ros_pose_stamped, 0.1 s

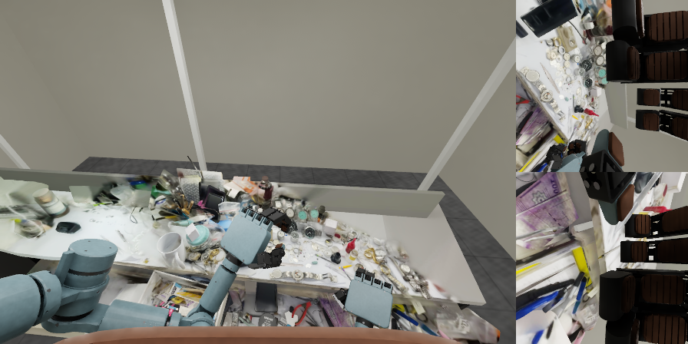R 363 -333 52, 23 -30 -92, -56 74 -38, 6, tips -72 -83 98, -69 -98 103, -44 -103 98, -14 -81 61, 5 -92 53. L 400 -61 287, 26 -56 -79, 89 -17 42, 34, tips -73 78 104, -74 120 110, -52 133 110, -12 83 62, 8 92 53. Base. Camera 57 0 792, 78 1 -63, 1 -100 -1
right_pose: {position: {x: 0.3627, y: -0.3330, z: 0.0516}, orientation: {x: -0.311, y: 0.930, z: -0.184, w: 0.061}}
right_gripper: {position: 0.0062}
right_thumb: {thumb_x: -0.0719, thumb_y: -0.0828, thumb_z: 0.0980}
right_index: {index_x: -0.0687, index_y: -0.0983, index_z: 0.1031}
right_middle: {middle_x: -0.0445, middle_y: -0.1034, middle_z: 0.0979}
right_ring: {ring_x: -0.0141, ring_y: -0.0814, ring_z: 0.0615}
right_little: {little_x: 0.0054, little_y: -0.0918, little_z: 0.0525}
left_pose: {position: {x: 0.3997, y: -0.0615, z: 0.2872}, orientation: {x: 0.764, y: 0.558, z: -0.062, w: 0.319}}
left_gripper: {position: 0.0340}
left_thumb: {thumb_x: -0.0727, thumb_y: 0.0782, thumb_z: 0.1043}
left_index: {index_x: -0.0740, index_y: 0.1198, index_z: 0.1101}
left_middle: {middle_x: -0.0521, middle_y: 0.1334, middle_z: 0.1103}
left_ring: {ring_x: -0.0121, ring_y: 0.0828, ring_z: 0.0618}
left_little: {little_x: 0.0083, little_y: 0.0917, little_z: 0.0530}
base: {forward: 0.0000, left: 0.0000, turn_left: 0.000}

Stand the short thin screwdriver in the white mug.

right_pose: {position: {x: 0.3632, y: -0.3327, z: 0.0561}, orientation: {x: -0.311, y: 0.930, z: -0.185, w: 0.062}}
right_gripper: {position: 0.0055}
right_index: {index_x: -0.0688, index_y: -0.0987, index_z: 0.1033}
right_little: {little_x: 0.0054, little_y: -0.0918, little_z: 0.0527}
left_pose: {position: {x: 0.3997, y: -0.0614, z: 0.2861}, orientation: {x: 0.764, y: 0.558, z: -0.062, w: 0.319}}
left_gripper: {position: 0.0364}
left_thumb: {thumb_x: -0.0726, thumb_y: 0.0788, thumb_z: 0.1038}
left_index: {index_x: -0.0739, index_y: 0.1196, index_z: 0.1101}
left_middle: {middle_x: -0.0521, middle_y: 0.1332, middle_z: 0.1102}
left_ring: {ring_x: -0.0121, ring_y: 0.0825, ring_z: 0.0611}
left_little: {little_x: 0.0083, little_y: 0.0916, little_z: 0.0527}
base: {forward: -0.0001, left: 0.0002, turn_left: 0.000}
